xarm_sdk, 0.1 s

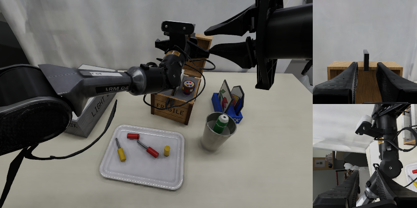R 270 -120 383, 68 63 -38, -15 -39 -91, 25. L 514 -118 285, 93 -35 8, -35 -94 0, 27. Camera 20 -22 492, 68 0 -73, 2 -100 1
right.set_servo_cartesian([270.5, -120.4, 383.3, -112.9, -9.6, -43.2])
right.set_gripper_position(214)
left.set_servo_cartesian([514.4, -118.0, 284.6, -3.0, -85.2, 162.3])
left.set_gripper_position(235)

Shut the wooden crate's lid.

right.set_servo_cartesian([270.5, -120.4, 383.2, -112.9, -9.5, -43.2])
right.set_gripper_position(227)
left.set_servo_cartesian([516.6, -118.6, 286.3, -3.1, -85.1, 162.7])
left.set_gripper_position(238)
